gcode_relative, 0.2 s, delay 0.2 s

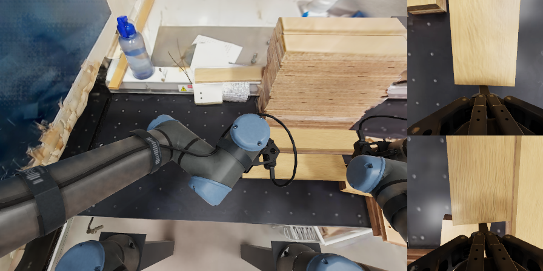R 315 -480 127, 16 5 -99, 99 0 16, 0. L 311 -86 126, 15 -4 -99, -99 -1 -15, 0. Camera 78 4 742, 48 4 -87, 5 -100 -1

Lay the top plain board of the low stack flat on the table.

T1 G91 G1 X-8.0 Y7.4 Z-5.1 A0.0 B0.0 C0.0 S0.0
T2 G91 G1 X-7.1 Y7.7 Z-4.5
